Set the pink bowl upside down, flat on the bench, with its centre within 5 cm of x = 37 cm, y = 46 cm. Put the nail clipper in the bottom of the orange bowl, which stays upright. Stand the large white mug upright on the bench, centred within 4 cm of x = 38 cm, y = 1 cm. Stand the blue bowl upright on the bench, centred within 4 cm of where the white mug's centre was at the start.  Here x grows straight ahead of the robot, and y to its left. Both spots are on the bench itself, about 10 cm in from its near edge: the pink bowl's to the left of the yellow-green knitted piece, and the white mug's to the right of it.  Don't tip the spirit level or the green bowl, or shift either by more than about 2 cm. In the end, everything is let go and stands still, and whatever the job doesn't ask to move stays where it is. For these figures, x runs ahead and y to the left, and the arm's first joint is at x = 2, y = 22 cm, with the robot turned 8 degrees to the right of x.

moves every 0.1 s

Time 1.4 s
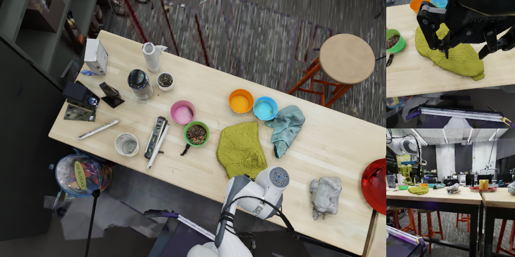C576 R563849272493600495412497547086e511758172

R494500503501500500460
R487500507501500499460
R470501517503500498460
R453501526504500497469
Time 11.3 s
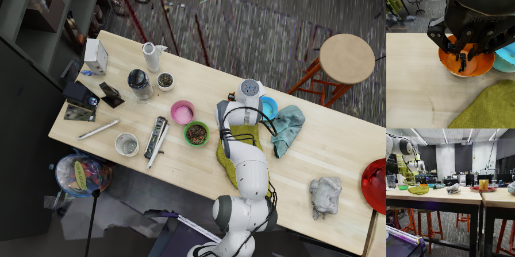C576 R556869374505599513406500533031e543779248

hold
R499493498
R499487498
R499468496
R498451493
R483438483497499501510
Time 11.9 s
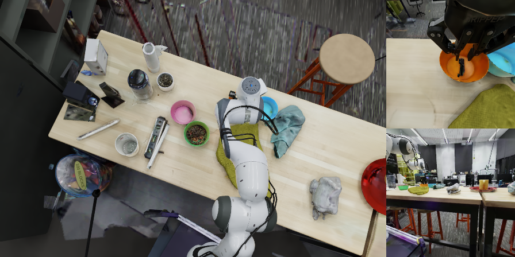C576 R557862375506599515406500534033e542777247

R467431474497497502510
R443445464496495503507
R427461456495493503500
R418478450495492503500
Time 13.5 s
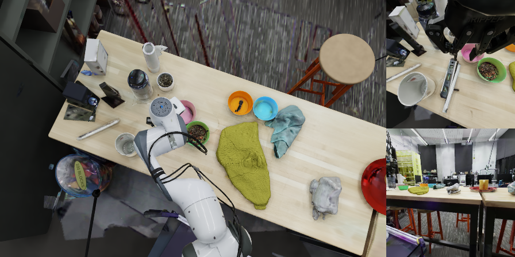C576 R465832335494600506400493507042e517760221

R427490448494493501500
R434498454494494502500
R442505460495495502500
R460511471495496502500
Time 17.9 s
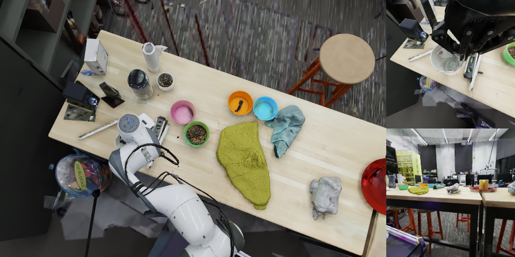C576 R439839319491600500400491499007e513760221

R498459499
R498470497
R498479496
R498484496
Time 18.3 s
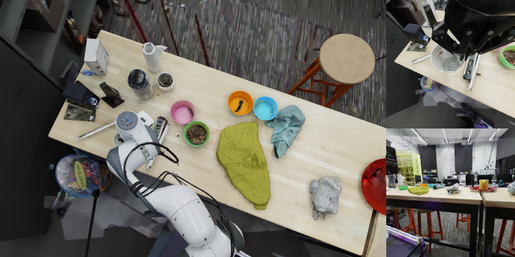C576 R439833320491600500400491499007e513760221

R499485496
R499485496
R498485496
R498487497
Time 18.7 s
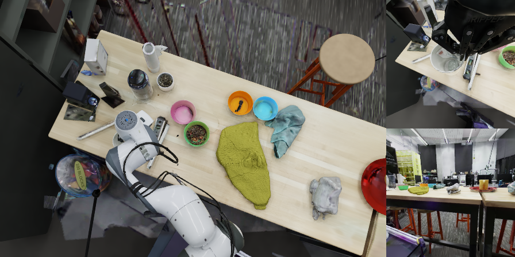C576 R438832319491600500400491498007e513760221

R499490498
R500495498
hold
hold
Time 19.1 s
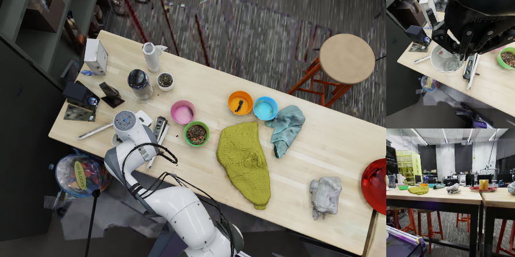C576 R438829319492600500400492499007e512760220

R500502500
R500502500
hold
R500502500
R500502500
R508502497
R516502494
R532501489
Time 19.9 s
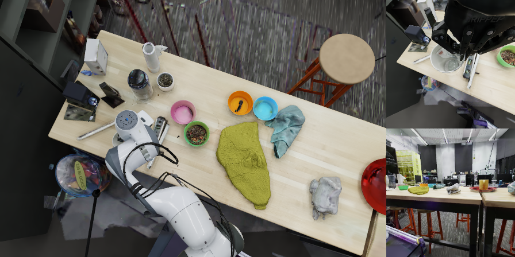C576 R440830318491600498400491500007e513759218

R545500485
R565499479502499499493
R579499474503499499493
R589500469503499498493
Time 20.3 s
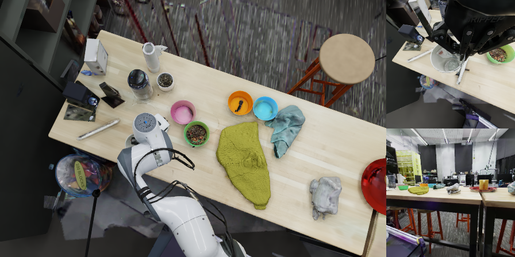C576 R455829314489599497401489502007e513757207

R593500466504500498493
R593502464503500498493
R592503463503499498493
R591504463503499498493
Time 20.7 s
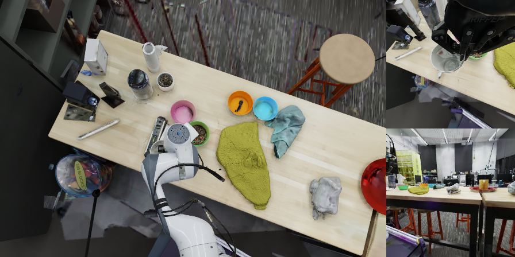C576 R482829306490600498401490503007e513756189

R589504463
R588504464
R586504464501499499493
R586504465
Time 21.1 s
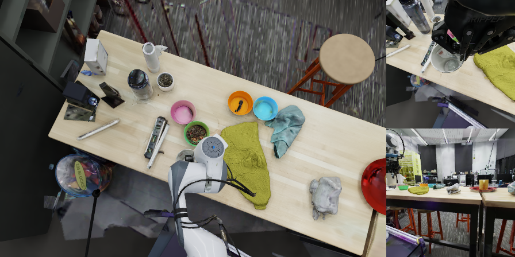C576 R508829296489599499401489505007e512757177

R587504466
R588504467501498497493
R588504467501498496493
R588503467500498496493
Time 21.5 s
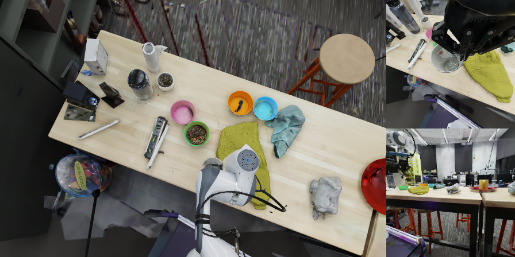C576 R534829287488599501401488506007e512759171

R588503467500498496493
R587502468500498497493
R587502468499498497493
R587502468499498497493
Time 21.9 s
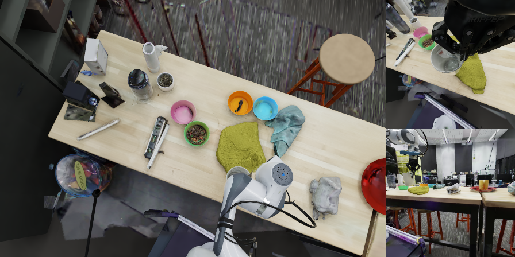C576 R559829278489599502401488508007e513759169

R587502469498498497493
R588501472498498497493
R589500475497498497493
R591499476497498497493
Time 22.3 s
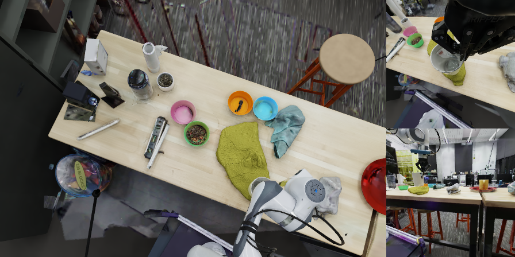C576 R583830267489599504401488509007e516758171

R593499477497497497493
R590511479497497497493
R585523481496497497493
R563539489496497496493
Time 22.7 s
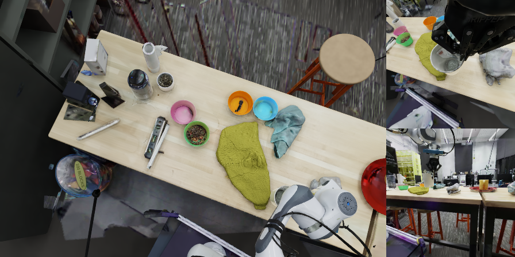C576 R606833259488599504401488511007e522756179

R543549496496496496493
R525542501496496496493
R514533502497496496493
R509519501498496496493
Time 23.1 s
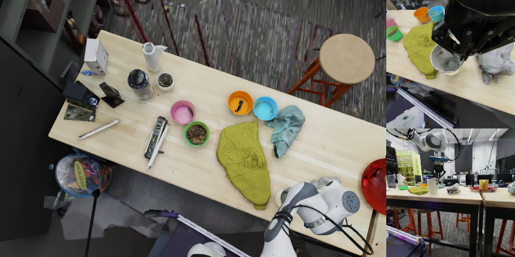C576 R612844259488599502401488511007e527755185

R508509499499496496493
R507503499500496496493
R507502499500496496493
R507502498500496496527
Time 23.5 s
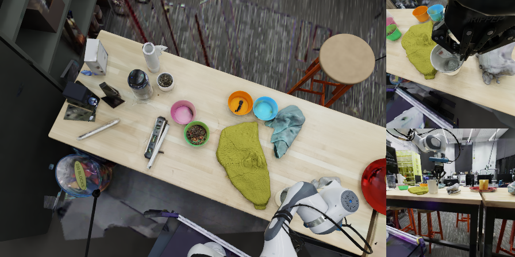C576 R613846260489599502401488511008e527755186

R507502498499496497527
R506502497499496497525
R503502498499497498516
R502503499499499499506
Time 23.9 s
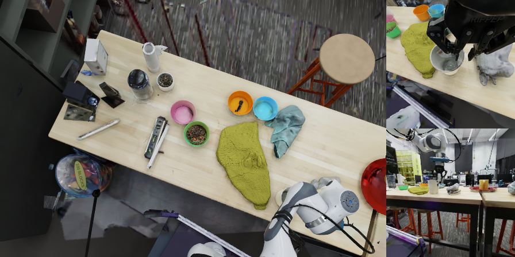C576 R614845259491600501401491508034e527755186

R500503499
R499504499
R499504499
R500503500
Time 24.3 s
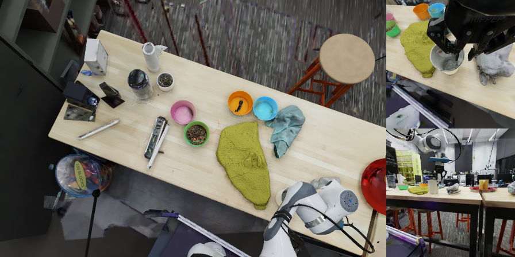C576 R614846259491600501401491507033e527755186

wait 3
R501494500
R502487500
R503467501
R504447502
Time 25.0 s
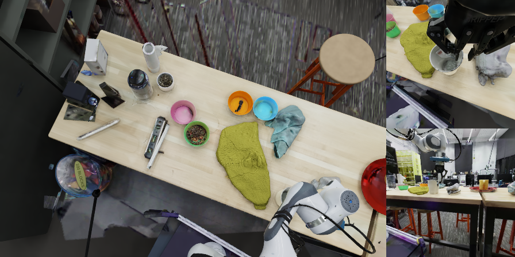C576 R615843259492600501401492508033e527755186

R494447521501512502500
R484455541502523503500
R473478560503534505500
R467497571504539507500
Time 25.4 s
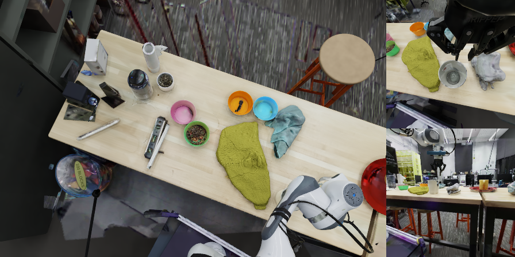C576 R611832270493600507404491528033e526755187

R467510577504542508500
R470516580505544508500
R471518581505544508500
R470518581506544507500
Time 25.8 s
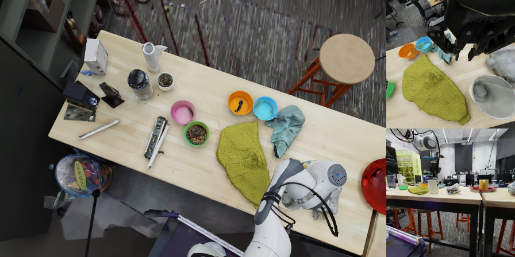C576 R602836293492598516425484564033e527755194

R469517580506545507500
R468517579506545507500
R467517578506545508500
R467518578506545508500
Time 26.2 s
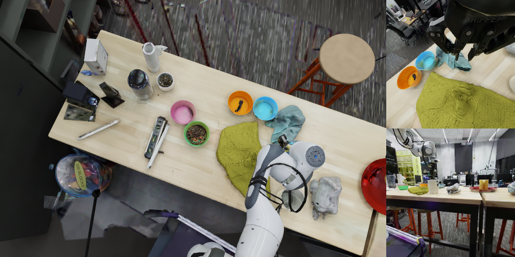C576 R593841316498597525460476589033e529756203

R468518579506544508500
R470518580506544508500
R476519572505538507500
R482522565503533505500
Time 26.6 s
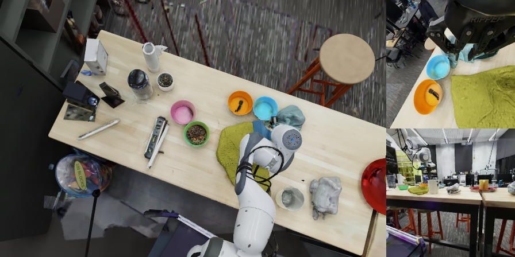C576 R584847337503595531499469595033e531758212

R490519549502524504500
R496516537501518503500
R500509524500511503500
R501503515500507502500
